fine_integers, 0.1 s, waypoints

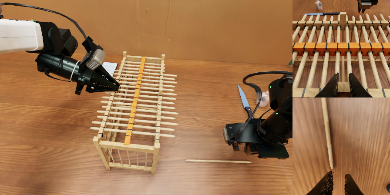R 244 -323 69, 6 -3 -100, 100 2 6, 14. L 351 80 187, -4 -91 -42, -100 4 0, 12. Camera 23 -31 523, 66 3 -75, 7 -100 2
24443,-32319,6901,21539,21983,314,1433,35060,7998,18678,14838,-15415,9508,1197

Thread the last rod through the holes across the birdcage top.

23385,-33437,5207,21473,22281,109,1406,35254,7968,18087,14796,-15330,9431,0
